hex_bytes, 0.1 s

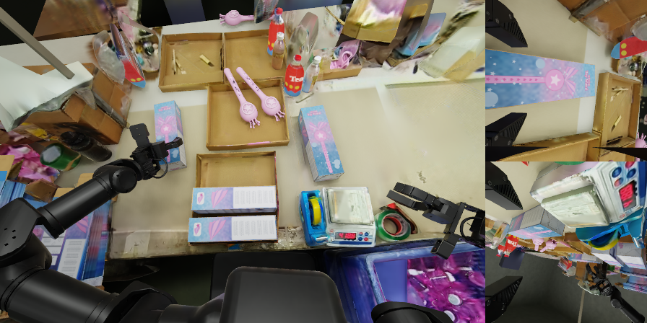R 420 734 181, -78 25 57, -32 -95 -2, 107. L -393 806 417, -13 76 64, 98 0 20, 108. Camera 909, -7 93 36, 100 8 0

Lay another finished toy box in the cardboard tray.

800800800800800800000802802807800800800008
